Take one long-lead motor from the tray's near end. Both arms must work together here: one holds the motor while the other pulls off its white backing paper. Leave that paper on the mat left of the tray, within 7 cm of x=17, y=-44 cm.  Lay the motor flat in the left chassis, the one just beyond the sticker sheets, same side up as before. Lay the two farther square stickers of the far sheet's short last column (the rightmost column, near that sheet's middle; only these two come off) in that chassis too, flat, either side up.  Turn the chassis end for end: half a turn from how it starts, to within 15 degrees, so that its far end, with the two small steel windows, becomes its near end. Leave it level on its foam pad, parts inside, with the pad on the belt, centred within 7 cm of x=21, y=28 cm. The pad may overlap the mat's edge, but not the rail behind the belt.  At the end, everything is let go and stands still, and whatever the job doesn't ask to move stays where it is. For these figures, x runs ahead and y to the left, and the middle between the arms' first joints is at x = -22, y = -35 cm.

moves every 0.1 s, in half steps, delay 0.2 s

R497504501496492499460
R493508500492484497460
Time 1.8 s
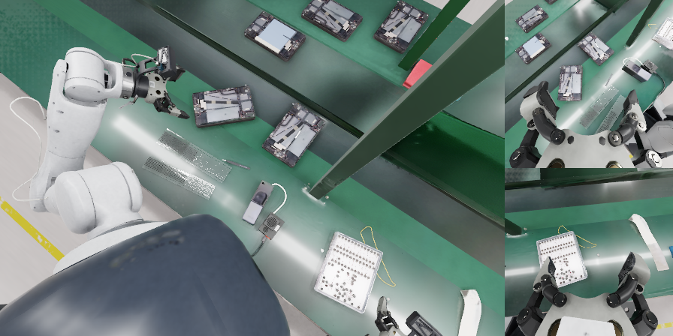C574 R603706212557557559573498432121e497701154 L457671356580559515516504401121e374674289

R491514499488474497460
R488518499485468497460
R491520496483468496460
R492516497485468494460
R491516499485468494471
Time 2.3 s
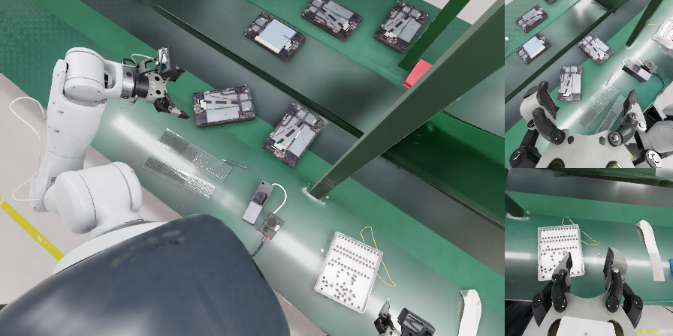C574 R601709212546561565585490449053e501698148 L457671356580559515516504401121e374674289

R491516499483468496485e540458438
R491516499483468496500e544448431
R488522492480466494500
R487522494482468495500
R489516498483468496500e544450460
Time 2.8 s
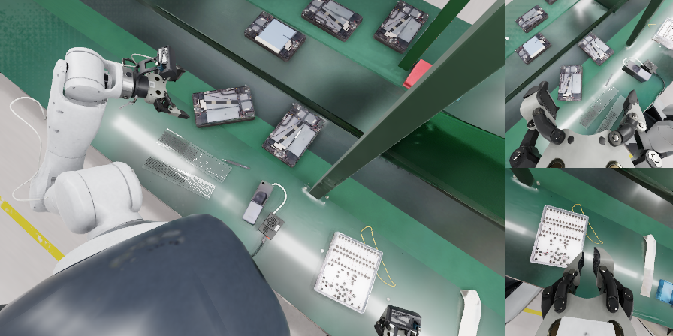C574 R597713213529568567596481478017e511690136 L457671356580559515516504401121e374674289

R491514499483468496500e550438454
R491518492480466494500
R492516494482466495500
R491518492482468495500e566394460
R493518488480468494500
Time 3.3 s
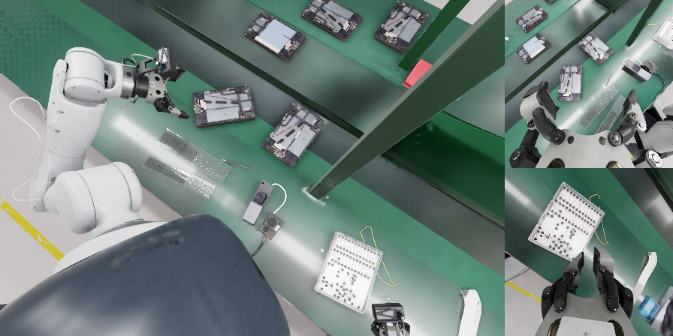C574 R593717214512576564597476511017e522676128 L457671356580559515516504401121e374674289

R493518486480466494500
R497514491483468493500
R499512487481468492500
R497510493483468493500
R499508494481466492500
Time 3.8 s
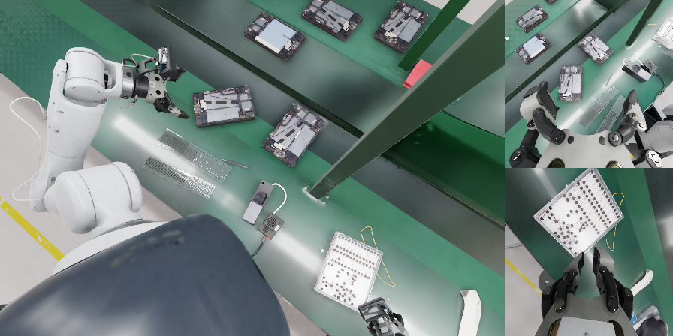C574 R589723213497584553587476542017e537654124 L457671356580559515516504401121e374674289

R499508494481464492500e547434534
R498508496481462492500e544440539
R498508499482462490500
R499506502484466492500
R493508503485466494500
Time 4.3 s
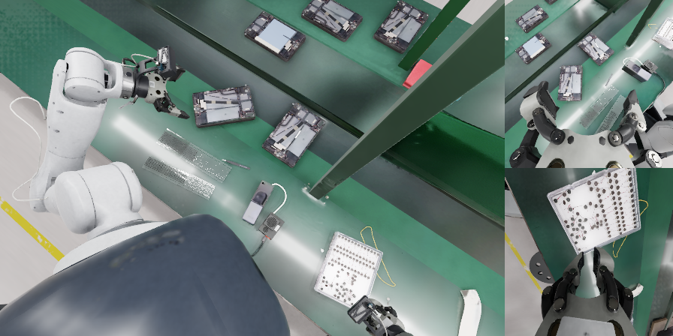C574 R586727212487592538569481570017e547640131 L457671356580559515516504401121e374674289

R493512503485466494500
R492514504485466494500
R489516502485466494500
R489520502485466494500
R486526503485468497500e524470557
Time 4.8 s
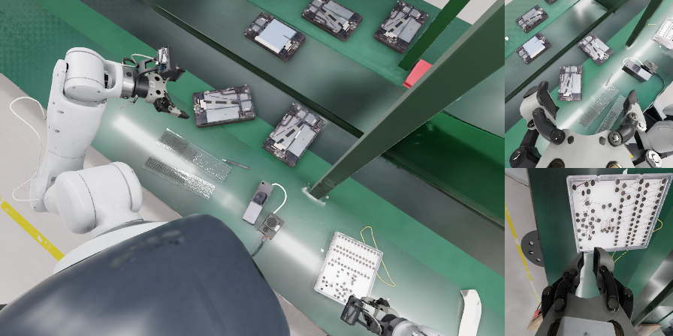C574 R584731211483597520543490589017e554634141 L457671356580559515516504401121e374674289

R488530504489476498500e521472555
R496526499492486497500
R496524499494492498500
R496522499496494499500
R494520498497494501500e507486529
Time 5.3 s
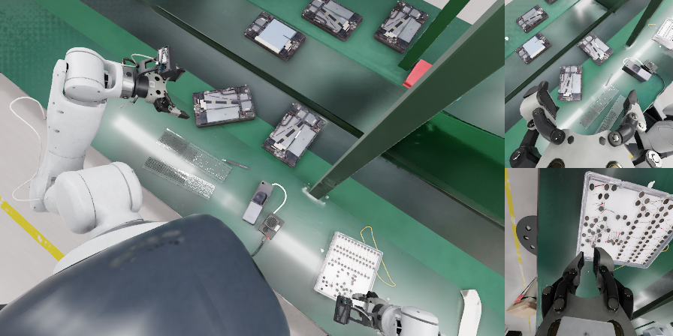C574 R581737212483598507524497597017e558630152 L457671356580559515516504401121e374674289

R494516498498494499500e508480532
R502512497495494497500
R500512500497496498500
R497514501498496499500
R496510499e504492519
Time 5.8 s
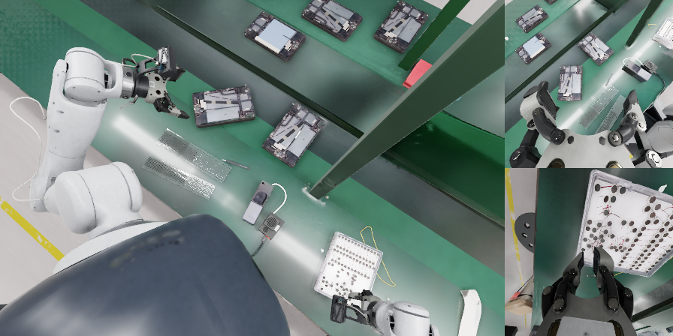C574 R580742212483599504519499598017e560628157 L457671356580559515516504401121e374674289

R498504499e503490517
R504498498
R504500501
hold
hold
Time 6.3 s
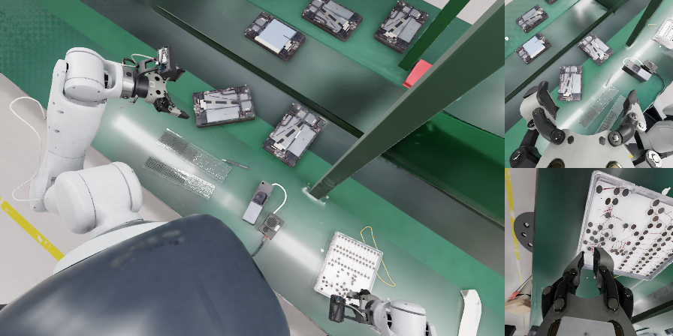C574 R580743212483598504518500598017e560627159 L457671356580559515516504401121e374674289

hold
hold
R500504500 L500500500500500500460
R500506500 L500500500500500500460
R498510499 L500500500500500500460e475470495
R500510500e503492521 L500500500500500500460e467460492
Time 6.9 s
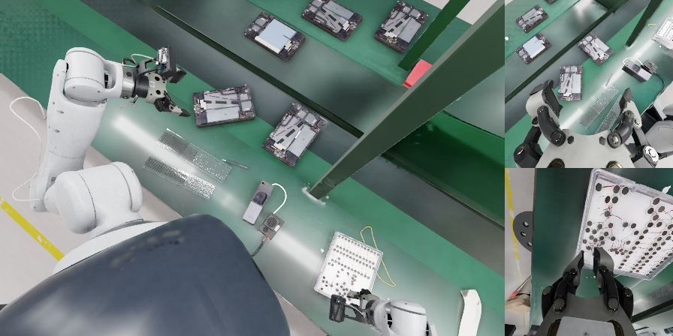C574 R580744212484599503518500598017e560627160 L457671356580559515516504401099e374674289

R500510500e503488524 L496506499499500504460
R504506498 L500500500500500500460
R503506499 L502496501501500498460e475466495
R502506501 L502498501501500498468e471460493
R498508499 L497506498499500502485
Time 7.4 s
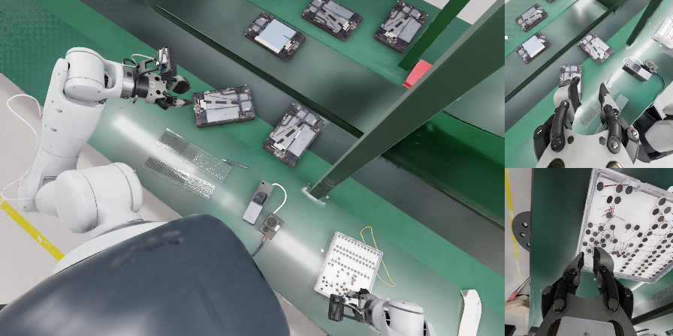C574 R580746212483599503518500598017e561626163 L457671356580558515516504401024e371670289

R497510501e502496518
R499510502e501496520
R504506498
R501504498 Le488480499
R499504497 Le490484500
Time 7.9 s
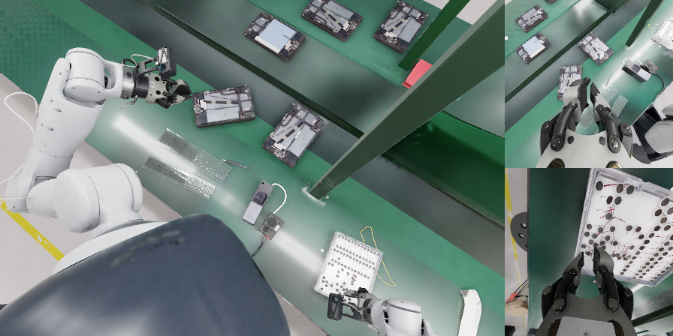C574 R580748212483599504518499598017e561626166 L457671356580558515516504401000e368666288

R498504496
R497502498
R497502498
R497502498
R497502498
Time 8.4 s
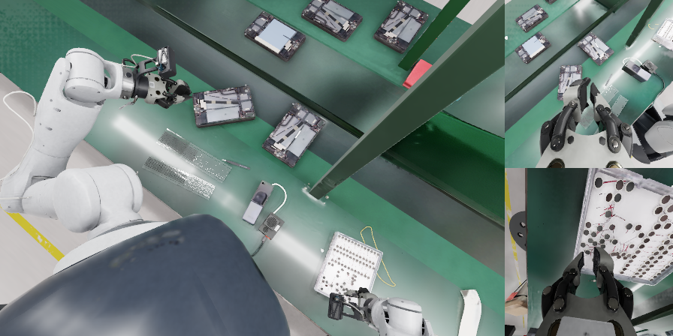C574 R580748212484599504518499598017e561626166 L457671356580558515516504401000e367664287

R497502498
hold
R499502497499500502495 L500498500500500500514
R499502497499500502495 L500498500500500500508
R499502497498500499493 L500500500
R499502497498500499494
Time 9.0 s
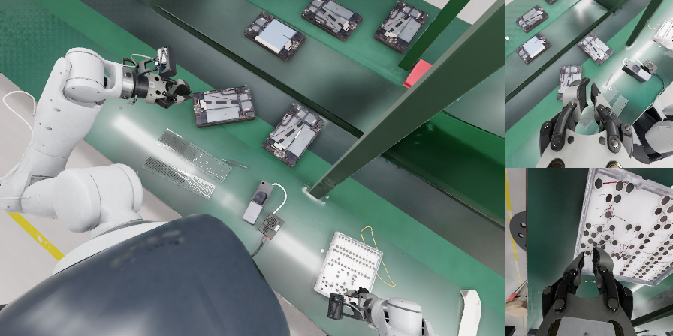C574 R580748212483599504518499598014e561626166 L457671356580558515516504401006e366664287

R498500499500500500495
R500500500500500500495
R500500500500500500495
R500498500500500500495
R500498500500500500505
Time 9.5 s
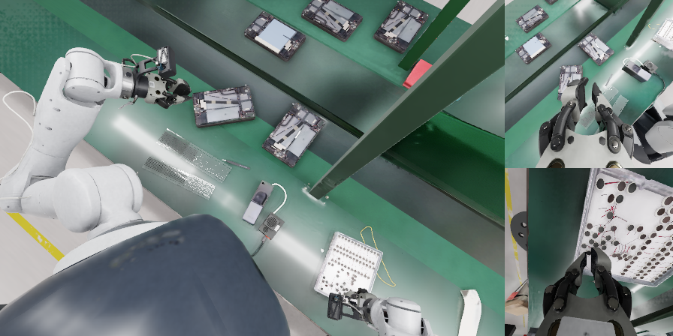C574 R580748212483599503518500598008e561626166 L457671356580558515516504401007e366664287

hold
hold
hold
R502492501
R502484501
R501464506
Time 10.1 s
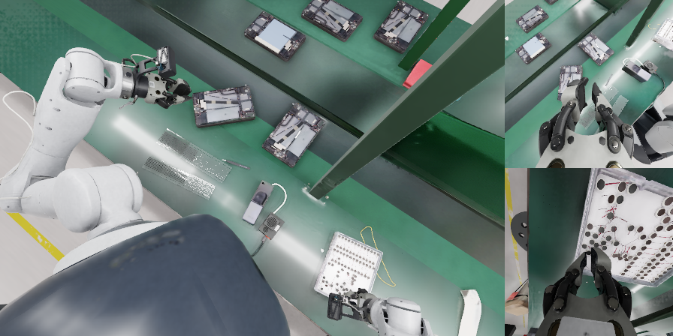C574 R580748212483599503518500598008e561626166 L457671356580558515516504401007e366664287

R499448509502502501500
R486434527504506505500
R472428541504508508500e491452506
R465428556505508511500e492450519
R465432556502508511500
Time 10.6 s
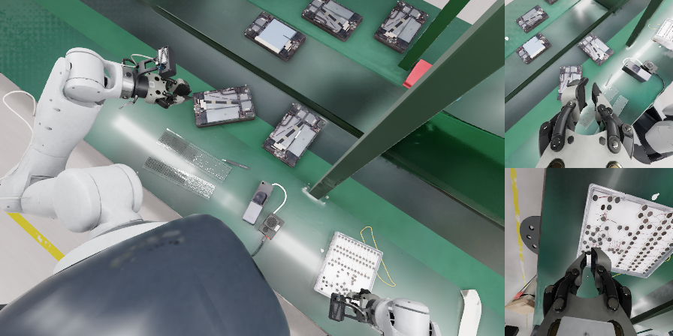C574 R577737214480598504521501598008e560620164 L457671356580558515516504401007e366664287

R461436558504510512500
R460434560505510511500
R480460537504504505500e492466523
R496486517e494476523
R504498498
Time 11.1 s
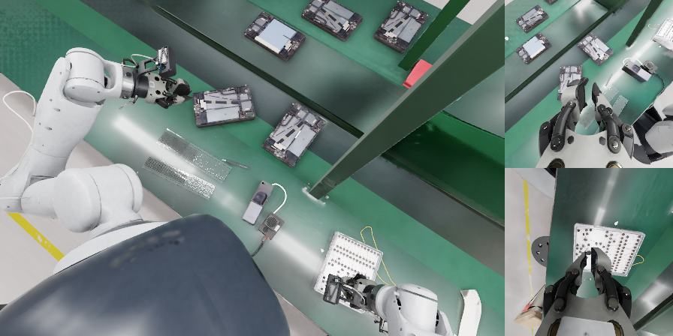C574 R566721227469595509530501595008e559612166 L457671356580558515516504401007e366664287

R503498502
R502498504
R502498504
R502498504
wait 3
R492508504499504504500e503506507
R477530513499514519500e509526523
R457558524500526536500e517554543
R446582536500536546500e518578558
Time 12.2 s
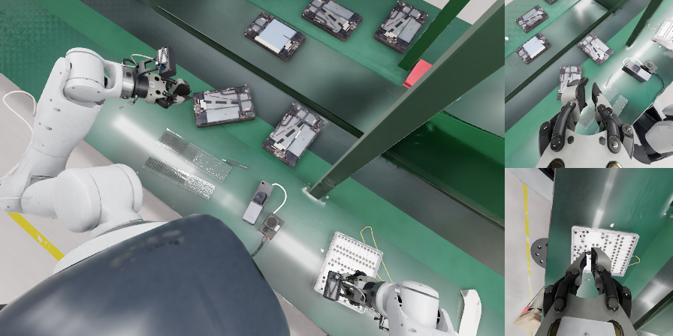C574 R565721229466594510533501594008e558611170 L457671356580558515516504401007e366664287

R444592547504540548500e514596565
R447594553506540545500e506604562
R454586553507536539500e497602554
R463570545507528529500e491586542
R476546525503516517500e492556526
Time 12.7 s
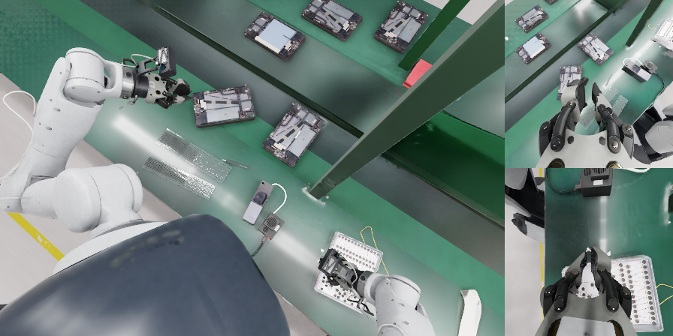C574 R553738243440573533560514579008e561629183 L457671356580558515516504401007e366664287

R487524505500504507500e495526511
R496510499
R497504498
R497502498
R496502495
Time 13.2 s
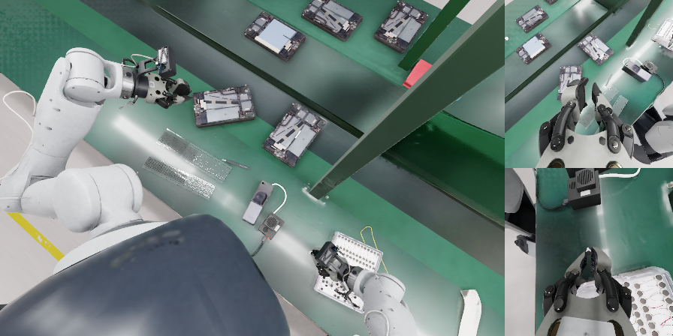C574 R550746249436565541566518573008e560640188 L457671356580558515516504401007e366664287

R496502495
R498502496
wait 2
L503502499e501500503
L507508500495498497500e503504502
L516516501488496492500e507512500
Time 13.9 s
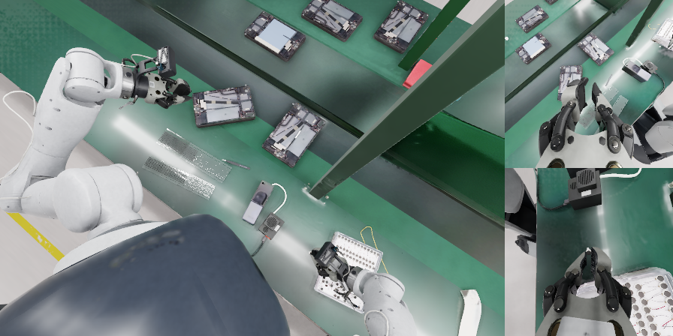C574 R549746248436565541566519573008e560640188 L457671356580558515516504401007e367664287

L524522500481492489500e512518501
L533530498474490485500e516524498
L542538495471488483500e519528496
L551546493465488481500e522532496
L558552489461488479500e528536497
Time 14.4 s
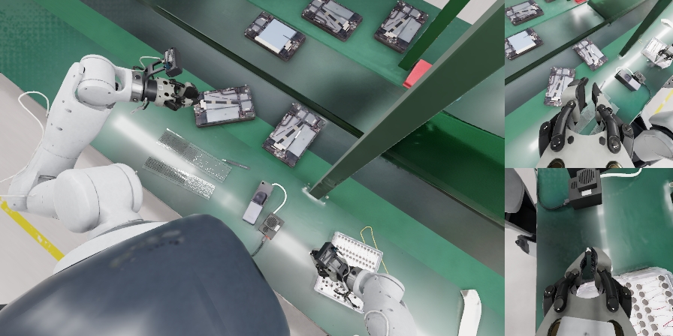C574 R549746248436565541566519573008e560640188 L463676356584552512522486403007e369668287

L568560486457486481500e532540495
L578566478455486481500e537542496
L589570468454488483500e541542496
L596576459451488486500e546542497
L605578445451490491500e547542498
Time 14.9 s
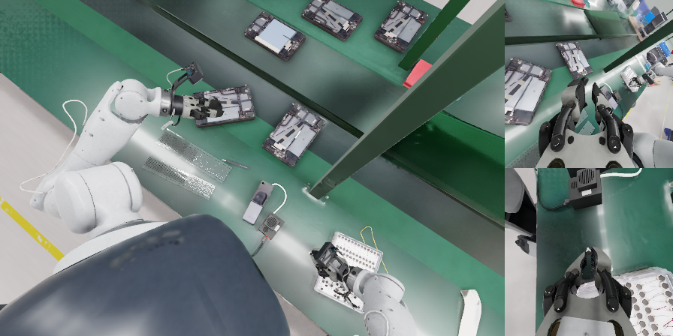C574 R549746248436565541566519573008e560640188 L480691353591540506529447420007e377677287

L610580430451494494500e552542499
L616578414453496497500e554540498
L619578399454498503500e557538498
L617572384459502506500e559534499
L613566369464506510500e560532500
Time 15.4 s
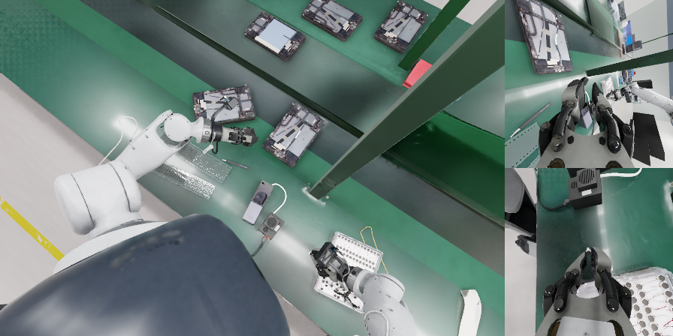C574 R549746248436565541566519573008e560640188 L507712337593537498532417454007e389688286

L606560357468510512500e560528500
L597552350474512514500e560524500
L582546348480514515500e558520500
L568540346486516517500e558518500
L555536351490518518500e555514501
